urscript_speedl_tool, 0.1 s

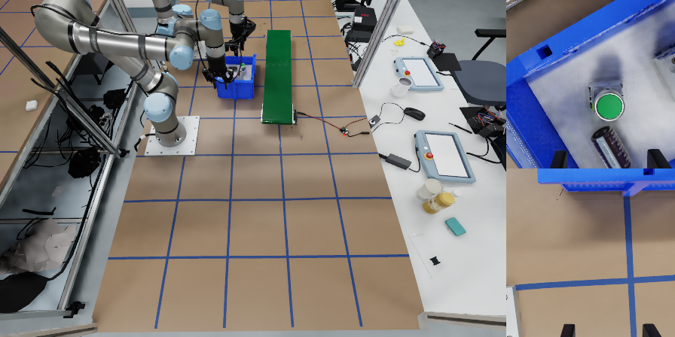R -167 786 885, -1 100 0, 100 1 -7, 49. L -93 836 1214, -1 100 0, -52 0 -85, 56. Camera 995, -2 87 49, 100 2 0

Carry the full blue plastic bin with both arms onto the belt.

speedl(in_tool([0.242, -0.081, 0.010, 0.00, 0.00, 0.00]), a=5) # right
rq_move(110) # right
speedl(in_tool([0.072, -0.049, -0.023, -0.02, 0.00, 1.24]), a=5) # left
rq_move(93) # left
